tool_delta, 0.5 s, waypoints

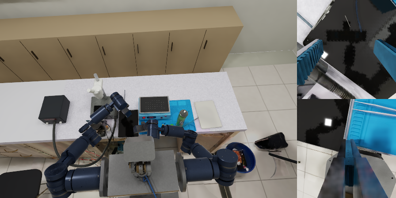R -78 1243 446, -29 94 16, 94 25 24, 0. L -208 1233 594, 9 99 8, 69 -1 -73, 61. Camera 1313, -2 86 51, 100 2 0

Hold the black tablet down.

R504491507500500501500 L511501507499501504499
